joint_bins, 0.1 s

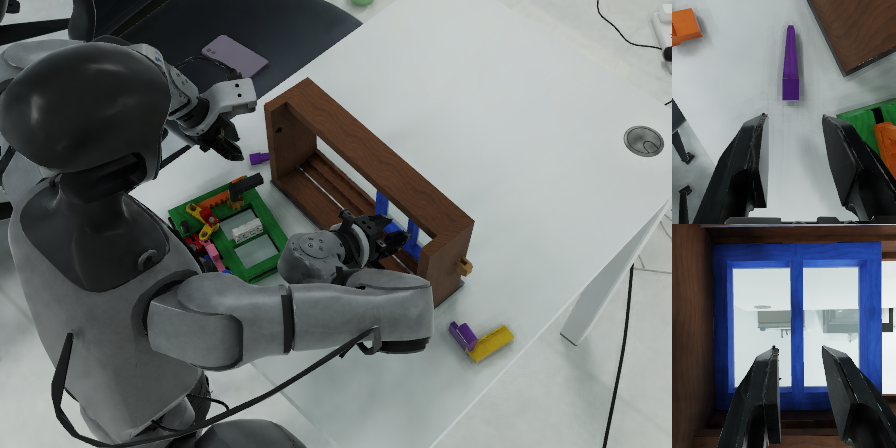R joints -79 -53 114 -28 -89 40 76, 323 -115 117, 87 -8 -49, 8 100 -1, 28. L joints -58 77 -64 -3 -79 43 0, 305 189 46, 41 -27 -87, -53 -85 2, 35. Camera -168 -475 1054, 40 38 -84, 69 -72 0

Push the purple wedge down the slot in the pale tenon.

128 128 128 128 128 128 128 91 128 128 128 128 128 128 128 115
